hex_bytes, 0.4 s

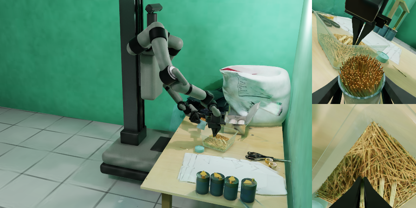R 340 796 1654, -1 100 6, 100 0 7, 5. L 289 780 1789, 25 5 -97, -88 -40 -24, 48. Base. Camera 848, 0 34 94, 100 0 0

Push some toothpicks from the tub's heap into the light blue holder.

95280A65967CA55A07FFF8008008008008008008AA800800800
